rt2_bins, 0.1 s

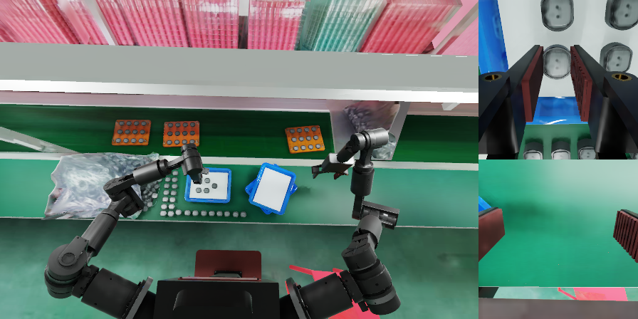R 440 -441 138, -1 0 -100, -2 -100 0, 86. L 452 138 29, 0 1 -100, -100 3 0, 22. Camera 47 -41 1286, 38 -1 -93, 2 -100 2

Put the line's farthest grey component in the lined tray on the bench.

0 128 128 128 128 128 128 0 128 129 127 128 128 128 151
